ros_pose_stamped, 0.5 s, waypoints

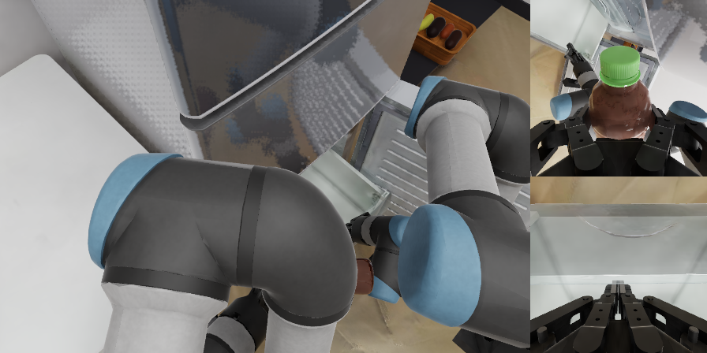R 355 -413 -438, 49 -1 -87, 2 100 0, 1. L 307 -117 -24, 11 -88 -45, 43 -37 82, 60. Camera 187 59 757, 33 -33 -89, -71 -71 0
right_pose: {position: {x: 0.3550, y: -0.4132, z: -0.4379}, orientation: {x: 0.008, y: 0.967, z: -0.001, w: 0.255}}
right_gripper: {position: 0.0012}
left_pose: {position: {x: 0.3073, y: -0.1168, z: -0.0243}, orientation: {x: 0.824, y: 0.218, z: -0.069, w: 0.518}}
left_gripper: {position: 0.0602}

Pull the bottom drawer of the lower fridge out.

right_pose: {position: {x: 0.3245, y: -0.4095, z: -0.4074}, orientation: {x: 0.005, y: 0.972, z: 0.007, w: 0.237}}
right_gripper: {position: 0.0015}
left_pose: {position: {x: 0.3075, y: -0.1168, z: -0.0243}, orientation: {x: 0.824, y: 0.218, z: -0.069, w: 0.518}}
left_gripper: {position: 0.0203}
